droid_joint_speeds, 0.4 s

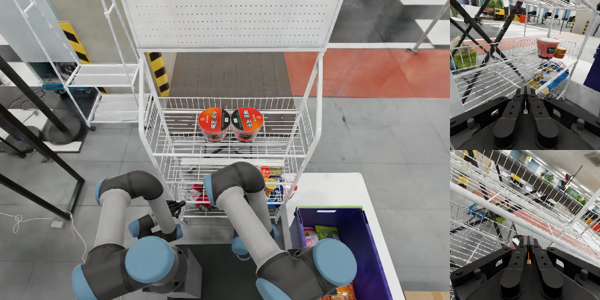R joints -152 16 104 -285 -126 -23, 385 -55 646, 97 -14 -21, -1 -86 51, 1. L joints -159 27 84 -246 -155 36, 384 299 489, 60 -74 -31, -75 -65 12, 1. Camera -112 37 1817, 54 2 -84, 1 -100 -1

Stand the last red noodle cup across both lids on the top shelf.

[-0.03, 0.06, -0.08, 0.02, 0.00, -0.07, 1.00, -0.12, 0.11, -0.16, -0.14, 0.09, -0.22, 0.99]
